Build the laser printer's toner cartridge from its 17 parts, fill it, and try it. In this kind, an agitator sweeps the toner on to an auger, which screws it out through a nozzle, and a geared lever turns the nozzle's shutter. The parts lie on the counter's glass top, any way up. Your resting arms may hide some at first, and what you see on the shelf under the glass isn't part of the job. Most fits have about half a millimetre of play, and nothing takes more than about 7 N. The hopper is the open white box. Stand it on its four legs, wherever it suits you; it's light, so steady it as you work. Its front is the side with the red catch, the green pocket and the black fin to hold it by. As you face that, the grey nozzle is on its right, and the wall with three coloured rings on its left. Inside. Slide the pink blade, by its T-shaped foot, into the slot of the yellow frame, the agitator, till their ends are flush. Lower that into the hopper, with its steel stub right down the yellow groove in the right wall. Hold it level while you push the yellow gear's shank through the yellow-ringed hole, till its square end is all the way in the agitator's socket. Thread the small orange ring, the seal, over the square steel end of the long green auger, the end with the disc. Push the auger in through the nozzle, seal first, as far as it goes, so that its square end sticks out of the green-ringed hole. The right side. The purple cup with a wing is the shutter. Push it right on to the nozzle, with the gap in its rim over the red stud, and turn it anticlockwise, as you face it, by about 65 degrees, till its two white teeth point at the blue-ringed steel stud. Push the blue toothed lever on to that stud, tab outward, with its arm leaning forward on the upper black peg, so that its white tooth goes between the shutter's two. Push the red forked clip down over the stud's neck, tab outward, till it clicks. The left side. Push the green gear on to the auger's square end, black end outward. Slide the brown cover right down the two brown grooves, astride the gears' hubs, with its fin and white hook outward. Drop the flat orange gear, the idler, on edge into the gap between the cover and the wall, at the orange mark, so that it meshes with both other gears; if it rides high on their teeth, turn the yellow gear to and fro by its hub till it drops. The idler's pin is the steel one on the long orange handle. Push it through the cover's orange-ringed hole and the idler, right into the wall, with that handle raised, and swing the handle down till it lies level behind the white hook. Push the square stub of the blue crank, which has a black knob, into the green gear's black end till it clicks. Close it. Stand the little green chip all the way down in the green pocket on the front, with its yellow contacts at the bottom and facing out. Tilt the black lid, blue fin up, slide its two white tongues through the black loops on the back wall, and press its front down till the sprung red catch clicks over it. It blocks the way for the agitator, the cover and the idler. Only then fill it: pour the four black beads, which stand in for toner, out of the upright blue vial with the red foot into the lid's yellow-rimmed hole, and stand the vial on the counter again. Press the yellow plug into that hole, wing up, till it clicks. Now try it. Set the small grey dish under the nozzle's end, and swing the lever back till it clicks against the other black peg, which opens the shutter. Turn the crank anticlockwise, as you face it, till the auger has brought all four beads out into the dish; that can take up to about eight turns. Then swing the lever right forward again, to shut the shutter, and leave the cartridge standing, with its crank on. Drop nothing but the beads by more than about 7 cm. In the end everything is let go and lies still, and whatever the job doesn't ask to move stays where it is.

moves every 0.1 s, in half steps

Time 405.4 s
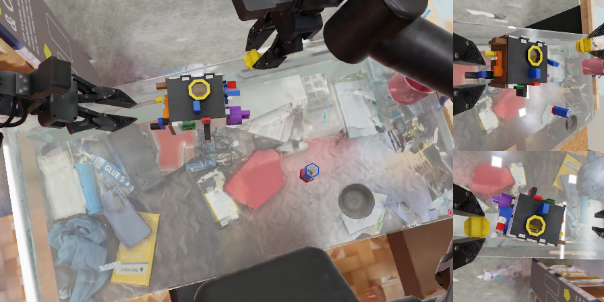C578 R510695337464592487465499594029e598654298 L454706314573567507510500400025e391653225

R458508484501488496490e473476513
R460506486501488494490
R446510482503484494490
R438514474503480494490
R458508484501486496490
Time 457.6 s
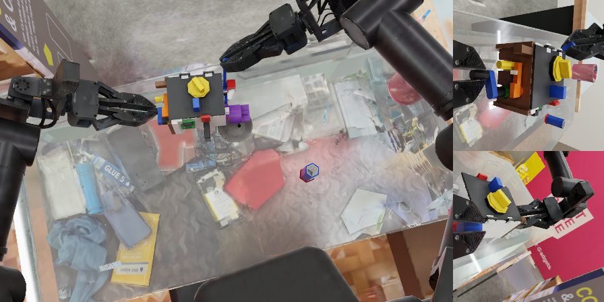C578 R497713341416542465491551585010e596668295 L461730321587548504510489401013e406681234

L502530478
L499522485
L499514485
L499510485
L497510481
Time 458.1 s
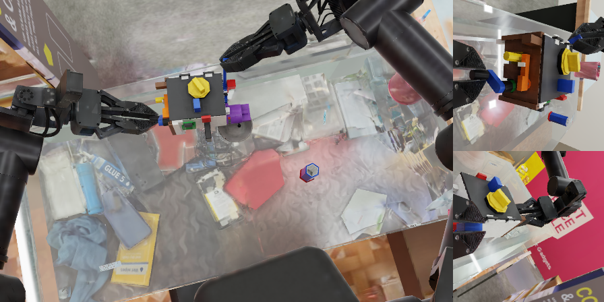C578 R497713341416542465491551585010e596668295 L461732317587548504510489401013e405682231

L497510481
L497508483
L499506485
L498506489
L497506495
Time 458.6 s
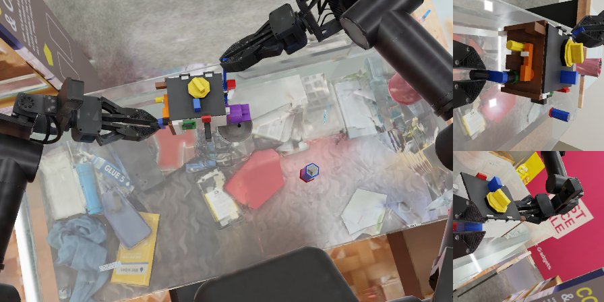C578 R497713341416542465491551585010e596668295 L461733314588548503510489401013e404682228

L496504499
L496504499
L496504499
L496504499
L496504499
L496504499
L496504499
L498504500
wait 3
R500500498502500500492 L498502500500500500514
R501498496504500499492 L498502500500500500511
R501498496506502499492 L500502500500500500509
